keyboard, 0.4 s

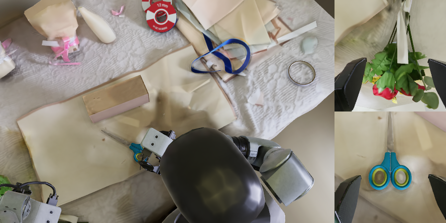R -49 909 249, -65 68 34, 46 0 89, 75. L -348 870 90, -30 95 6, -23 -1 -97, 71. Camera 961, 0 93 36, 100 0 0

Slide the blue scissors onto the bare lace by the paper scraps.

R> a7 f23 w1
